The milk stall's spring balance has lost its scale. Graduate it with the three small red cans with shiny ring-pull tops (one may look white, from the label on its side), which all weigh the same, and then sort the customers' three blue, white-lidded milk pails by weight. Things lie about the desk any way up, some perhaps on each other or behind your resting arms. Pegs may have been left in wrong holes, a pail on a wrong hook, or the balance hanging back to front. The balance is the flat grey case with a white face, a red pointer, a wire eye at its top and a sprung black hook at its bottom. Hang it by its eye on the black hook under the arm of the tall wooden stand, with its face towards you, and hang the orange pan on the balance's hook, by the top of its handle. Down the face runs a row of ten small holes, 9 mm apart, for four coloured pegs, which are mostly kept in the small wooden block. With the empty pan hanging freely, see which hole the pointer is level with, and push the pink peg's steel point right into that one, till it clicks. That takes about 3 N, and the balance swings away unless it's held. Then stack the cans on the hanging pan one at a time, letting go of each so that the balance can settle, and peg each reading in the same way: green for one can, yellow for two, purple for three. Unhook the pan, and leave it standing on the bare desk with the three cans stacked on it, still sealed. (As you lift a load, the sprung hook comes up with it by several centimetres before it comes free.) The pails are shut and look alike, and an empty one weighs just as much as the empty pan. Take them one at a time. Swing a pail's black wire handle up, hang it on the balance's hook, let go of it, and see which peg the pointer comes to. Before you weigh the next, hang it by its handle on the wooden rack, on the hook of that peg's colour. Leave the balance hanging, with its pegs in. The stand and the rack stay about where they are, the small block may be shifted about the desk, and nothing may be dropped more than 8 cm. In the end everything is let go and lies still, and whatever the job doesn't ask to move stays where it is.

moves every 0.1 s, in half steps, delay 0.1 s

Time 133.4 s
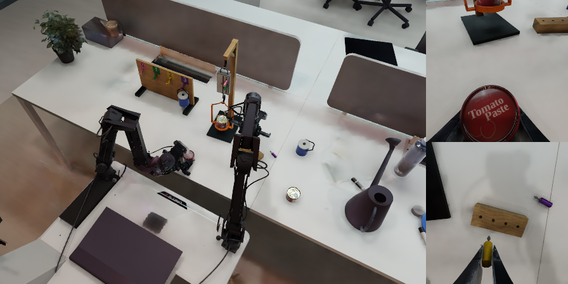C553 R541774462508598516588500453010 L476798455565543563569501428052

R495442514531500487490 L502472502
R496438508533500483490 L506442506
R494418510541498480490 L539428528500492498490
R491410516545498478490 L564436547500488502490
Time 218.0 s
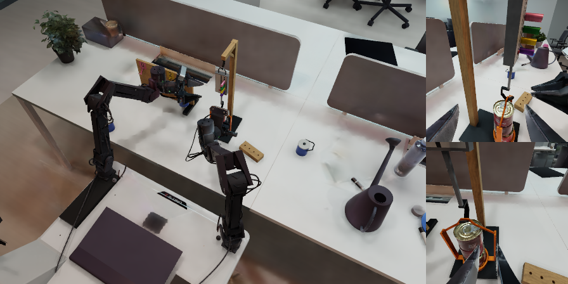C553 R516761475540527587591496459020 L489742503600504496497496400074

R514536505514500499500 L481516515500476500500
R516548505516500499500 L473526519500468500500
R512544503510500496500 L479522517500476500500
R506512502508500498500 L477522519500472500500
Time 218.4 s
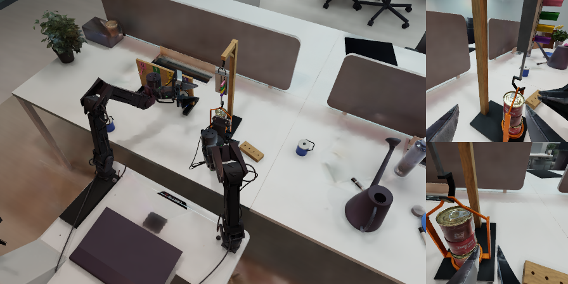C553 R519771475541522589591496459020 L485747506599506513513496401074

R502490504508500500500 L469530521500466500500
R502496502 L465538525500458500500
L465536525500458500500
L465532525500458500500
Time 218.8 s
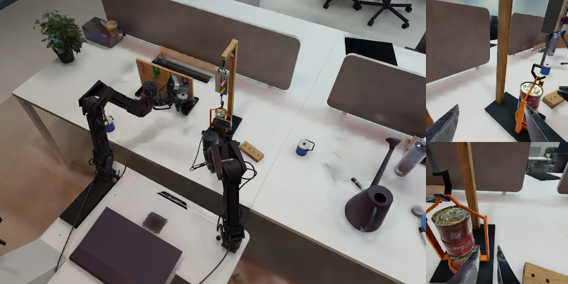C553 R519770475541519589591498459020 L478755509593508537537497407074

L463532526500458500500
L463534524500458500500
L461536524500456500500
L461542526500456500500
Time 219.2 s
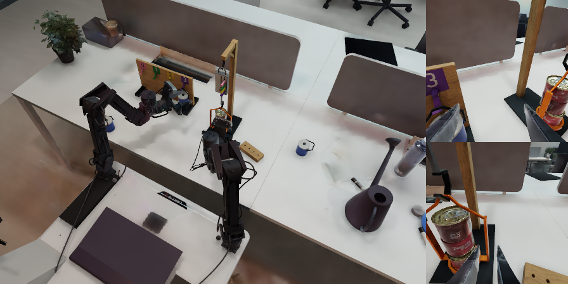C553 R519770475541519589591498459020 L471762513579509560561498421074

L461540526500458500500
L475522517500474500500
L479518513500476498500
L479522511500476498500
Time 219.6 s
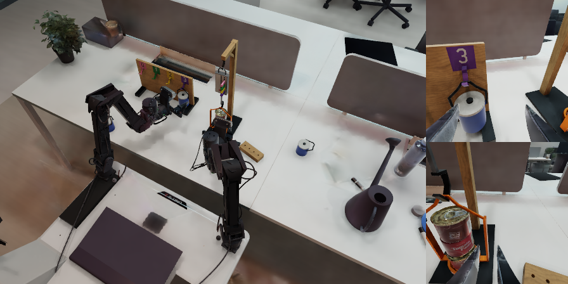C553 R519770475541519589591498459020 L465767517566510574575500434074

L478528511498476500500
L484516509498482500500
L488514507500486500500
L488516505500488500500
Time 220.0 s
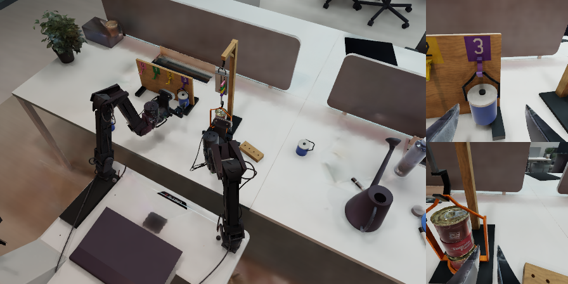C553 R519770475541519589591498459020 L462770519555510583584500445074

L488516505498488500500
L490514506498488498500
L490516506498488500500
L490514506500488500500
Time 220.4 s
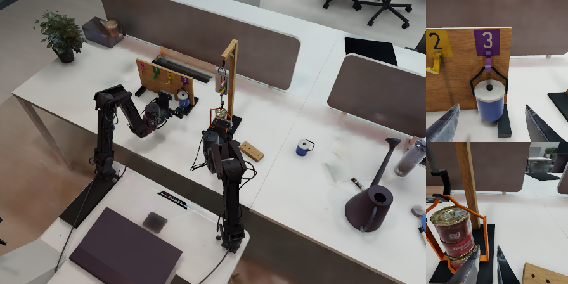C553 R519770475541519589591498459020 L460773519549510587587501451074

L494510504500492498500
L498506502
hold
hold
